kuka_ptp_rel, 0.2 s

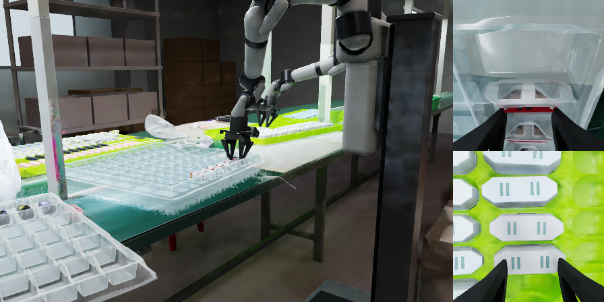R joints -45 39 -38 -60 -6 6 -71, 554 -287 45, 7 34 -94, 98 -18 0, 43. L joints -80 59 -112 -109 18 42 -31, 286 294 22, -2 17 -99, -100 -9 0, 39. Camera -451 1287 304, 60 -77 -20, -79 -61 -1

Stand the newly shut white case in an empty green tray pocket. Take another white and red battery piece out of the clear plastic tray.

R: PTP_REL {A1 -1.53, A2 2.22, A3 -1.62, A4 -3.62, A5 2.56, A6 2.58, A7 -0.58}
R: GRIP(42.5)
L: GRIP(34.0)
